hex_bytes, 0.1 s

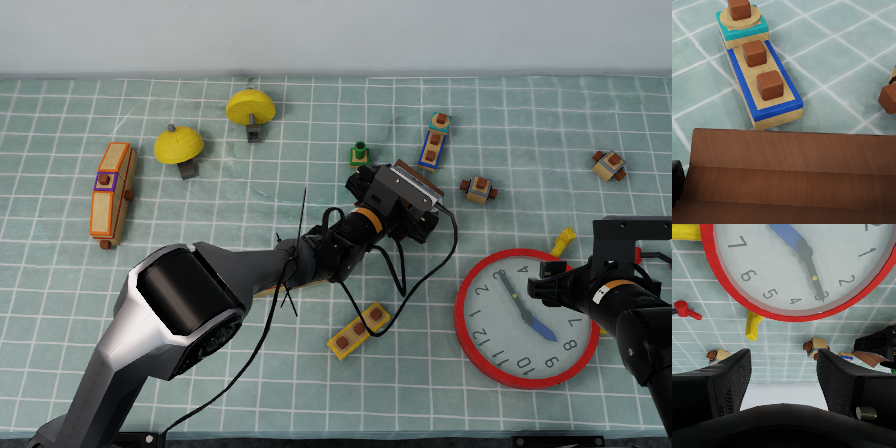R 293 704 243, 0 83 56, -100 0 1, 53. L 114 815 416, 56 48 68, 77 1 -64, 92. Camera 852, 0 92 40, 100 0 0

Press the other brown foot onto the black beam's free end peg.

7FC7FD8038008008007577F97FE8018008008007B2
